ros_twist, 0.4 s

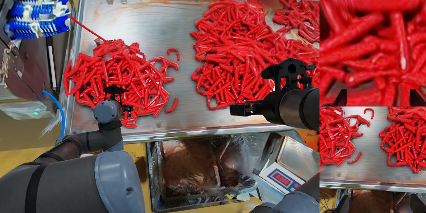R 377 -291 416, 49 -1 -87, 0 -100 0, 88. L 630 96 20, 50 -9 -86, -18 -98 0, 88. Camera 176 31 879, 44 -15 -88, -17 -98 8

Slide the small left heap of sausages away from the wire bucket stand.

right_twist: {linear: {x: 0.000, y: 0.000, z: 0.000}, angular: {x: 0.00, y: 0.00, z: 0.00}}
right_gripper: {position: 0.088}
left_twist: {linear: {x: -0.023, y: 0.004, z: 0.001}, angular: {x: 0.00, y: 0.00, z: 0.00}}
left_gripper: {position: 0.088}
